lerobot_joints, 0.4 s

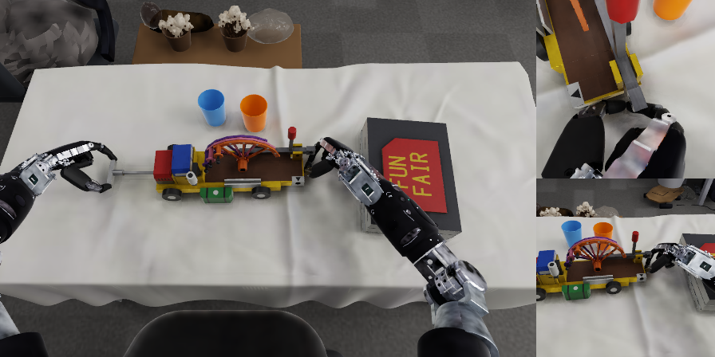R joints -54 -26 40 -59 -4 33 16, 500 -121 14, 18 54 -82, 95 -32 0, 0, tips 27 31 139, 16 53 137, 2 26 75, -14 30 76, -32 34 79. L joints -79 56 -125 -40 66 -27 -16, 471 333 33, -1 -65 -76, 100 -1 0, 59, tips -16 7 143, -6 89 138, 6 33 70, 22 35 69, 39 39 69. Camera 112 -23 772, 42 0 -91, -1 -100 0
{"right_j1.pos": -53.7, "right_j2.pos": -26.4, "right_j3.pos": 40.1, "right_j4.pos": -59.1, "right_j5.pos": -4.5, "right_j6.pos": 32.6, "right_j7.pos": 15.8, "right_grip.pos": 0, "right_thumb_x.pos": 27.4, "right_thumb_y.pos": 31.2, "right_thumb_z.pos": 138.6, "right_index_x.pos": 15.8, "right_index_y.pos": 53.4, "right_index_z.pos": 136.6, "right_middle_x.pos": 1.8, "right_middle_y.pos": 26.4, "right_middle_z.pos": 74.8, "right_ring_x.pos": -14.4, "right_ring_y.pos": 29.6, "right_ring_z.pos": 76.1, "right_little_x.pos": -31.7, "right_little_y.pos": 33.7, "right_little_z.pos": 78.9, "left_j1.pos": -79.0, "left_j2.pos": 55.7, "left_j3.pos": -125.0, "left_j4.pos": -40.4, "left_j5.pos": 65.8, "left_j6.pos": -27.1, "left_j7.pos": -16.1, "left_grip.pos": 56, "left_thumb_x.pos": -15.8, "left_thumb_y.pos": 7.4, "left_thumb_z.pos": 142.6, "left_index_x.pos": -6.2, "left_index_y.pos": 88.6, "left_index_z.pos": 137.7, "left_middle_x.pos": 5.7, "left_middle_y.pos": 33.1, "left_middle_z.pos": 69.6, "left_ring_x.pos": 22.1, "left_ring_y.pos": 34.6, "left_ring_z.pos": 68.6, "left_little_x.pos": 38.7, "left_little_y.pos": 38.7, "left_little_z.pos": 69.5}

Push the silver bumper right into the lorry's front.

{"right_j1.pos": -53.7, "right_j2.pos": -26.4, "right_j3.pos": 40.1, "right_j4.pos": -59.1, "right_j5.pos": -4.5, "right_j6.pos": 32.6, "right_j7.pos": 15.8, "right_grip.pos": 0, "right_thumb_x.pos": 27.4, "right_thumb_y.pos": 31.1, "right_thumb_z.pos": 138.7, "right_index_x.pos": 15.7, "right_index_y.pos": 53.1, "right_index_z.pos": 136.5, "right_middle_x.pos": 1.8, "right_middle_y.pos": 26.4, "right_middle_z.pos": 74.7, "right_ring_x.pos": -14.4, "right_ring_y.pos": 29.6, "right_ring_z.pos": 76.1, "right_little_x.pos": -31.7, "right_little_y.pos": 33.7, "right_little_z.pos": 78.9, "left_j1.pos": -78.2, "left_j2.pos": 54.3, "left_j3.pos": -124.9, "left_j4.pos": -38.4, "left_j5.pos": 66.5, "left_j6.pos": -27.3, "left_j7.pos": -16.5, "left_grip.pos": 13, "left_thumb_x.pos": -15.8, "left_thumb_y.pos": 7.2, "left_thumb_z.pos": 142.6, "left_index_x.pos": -6.2, "left_index_y.pos": 89.0, "left_index_z.pos": 137.7, "left_middle_x.pos": 5.7, "left_middle_y.pos": 33.1, "left_middle_z.pos": 69.6, "left_ring_x.pos": 22.1, "left_ring_y.pos": 34.6, "left_ring_z.pos": 68.6, "left_little_x.pos": 38.7, "left_little_y.pos": 38.7, "left_little_z.pos": 69.4}
